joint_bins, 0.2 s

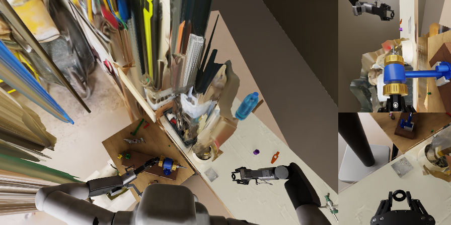R joints 55 103 -84 -103 35 -23 64, 251 -344 102, 4 62 -78, 100 5 9, 31. L joints -45 68 110 -107 41 7 47, 318 87 99, 58 -81 -1, -1 1 -100, 24. Camera 37 12 1202, 47 2 -88, 5 -100 1

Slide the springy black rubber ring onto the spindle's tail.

127 129 124 126 135 125 124 0 128 128 128 128 128 128 128 0
